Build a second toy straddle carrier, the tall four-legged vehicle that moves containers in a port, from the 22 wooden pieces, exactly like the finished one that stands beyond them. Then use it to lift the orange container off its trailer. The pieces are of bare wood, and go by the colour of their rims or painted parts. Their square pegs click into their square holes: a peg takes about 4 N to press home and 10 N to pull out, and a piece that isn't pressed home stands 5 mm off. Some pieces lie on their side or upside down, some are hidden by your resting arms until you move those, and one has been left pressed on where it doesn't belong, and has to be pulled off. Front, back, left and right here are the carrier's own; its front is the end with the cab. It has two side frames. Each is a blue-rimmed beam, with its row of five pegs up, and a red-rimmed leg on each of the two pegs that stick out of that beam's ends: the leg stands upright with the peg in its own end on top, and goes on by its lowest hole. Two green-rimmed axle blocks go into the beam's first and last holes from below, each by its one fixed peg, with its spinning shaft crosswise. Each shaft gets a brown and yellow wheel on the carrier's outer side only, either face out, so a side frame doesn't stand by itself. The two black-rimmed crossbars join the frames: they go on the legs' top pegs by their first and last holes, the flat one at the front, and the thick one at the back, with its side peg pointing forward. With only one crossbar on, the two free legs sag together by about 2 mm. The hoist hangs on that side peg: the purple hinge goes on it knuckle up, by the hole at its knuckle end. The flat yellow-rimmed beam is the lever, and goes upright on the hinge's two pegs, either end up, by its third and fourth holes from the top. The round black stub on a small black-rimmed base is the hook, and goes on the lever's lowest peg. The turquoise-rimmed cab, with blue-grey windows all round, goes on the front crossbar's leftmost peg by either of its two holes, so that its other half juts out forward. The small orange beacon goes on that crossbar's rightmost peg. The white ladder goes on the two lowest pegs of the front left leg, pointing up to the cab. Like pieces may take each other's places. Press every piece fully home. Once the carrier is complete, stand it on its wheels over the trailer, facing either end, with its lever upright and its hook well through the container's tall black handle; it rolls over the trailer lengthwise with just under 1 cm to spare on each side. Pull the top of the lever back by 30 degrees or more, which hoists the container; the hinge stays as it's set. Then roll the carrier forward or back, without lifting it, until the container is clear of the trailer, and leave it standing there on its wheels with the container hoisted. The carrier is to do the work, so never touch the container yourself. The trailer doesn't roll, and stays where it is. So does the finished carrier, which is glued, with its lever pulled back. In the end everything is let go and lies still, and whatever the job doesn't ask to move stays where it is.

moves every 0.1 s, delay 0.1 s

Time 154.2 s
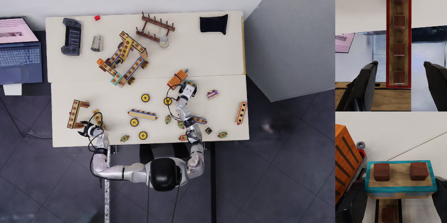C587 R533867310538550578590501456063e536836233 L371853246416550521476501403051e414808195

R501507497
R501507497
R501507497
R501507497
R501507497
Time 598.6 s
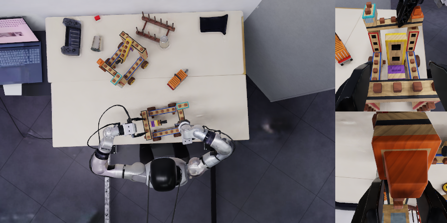C587 R517829253495595530402501479031e562780224 L470810248589542516517502401062e415801198

R498496502
R498498501
hold
hold
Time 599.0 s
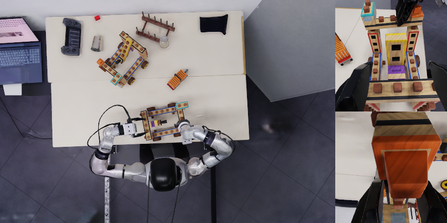C587 R517828254494595532402501479031e562780223 L470810248589542516517502401062e415801198

hold
hold
R501500501505501501490
R502499501510502502490
R501499501509501502490
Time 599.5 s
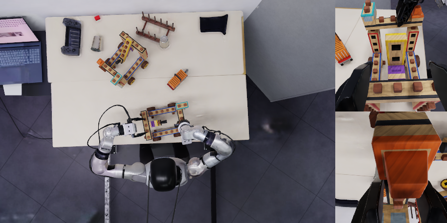C587 R517828253493593537402501480031e563780223 L470810248589542516517502401062e415801198

R500499501505500501490
hold
hold
hold
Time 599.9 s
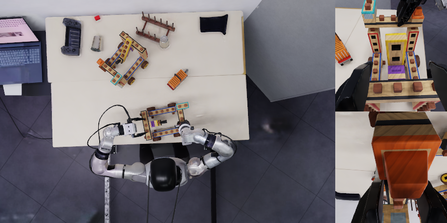C587 R517828254492592539402501479031e564780221 L470810248589542516517502401062e415801198

R501500502
R501501502502501500490
R501502502
R501502501
R501502500
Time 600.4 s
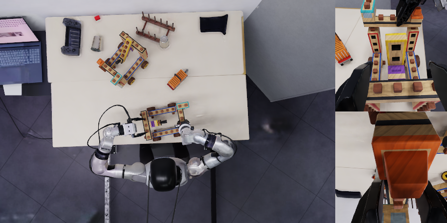C587 R517828254492591541402501480031e564780221 L470810248589542516517502401062e415801198

R501503500
R501504500
R501504500
R500504499
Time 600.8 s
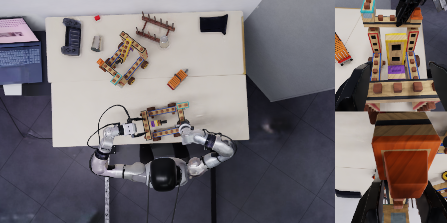C587 R517829254492591541402501480031e564781221 L470810248589542516517502401062e415801198

R500504499
R501504500
R501505500
R501506499
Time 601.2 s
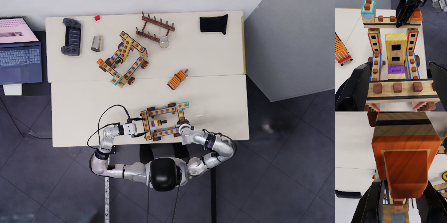C587 R517830254492591541402501480031e564781222 L470810248589542516517502401062e415801198

R500506500
R500504500
R500502500
R501502500
